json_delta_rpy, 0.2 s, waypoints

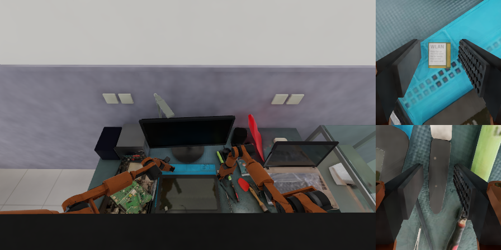R 447 -218 14, 0 0 -100, 39 -92 0, 33. L 526 116 23, 36 -24 -90, -57 -82 -1, 41. Base. Camera 58 2 1009, 64 0 -77, 0 -100 0

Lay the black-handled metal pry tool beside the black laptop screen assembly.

{"right": {"position": {"x": -0.2, "y": 0.0, "z": 0.0}, "rotation": {"roll": 0.1, "pitch": 0.0, "yaw": -0.1}}, "left": {"position": {"x": 0.4, "y": -0.1, "z": -1.7}, "grip": 0.55}}
